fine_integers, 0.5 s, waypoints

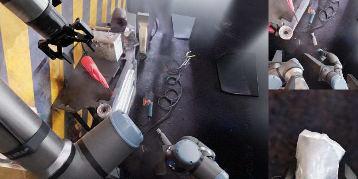R 122 -571 26, 1 0 -100, 37 -93 0, 87. L 241 163 1530, 11 -33 -94, 19 -92 34, 87. Camera -126 5 1850, 57 -2 -82, -6 -100 -2
12173,-57127,2593,30826,5931,82,8674,24145,16271,152998,27801,2960,1027,8703

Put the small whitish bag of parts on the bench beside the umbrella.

12310,-57056,2283,30830,6079,64,4721,24143,16264,153004,27802,2961,1025,8706
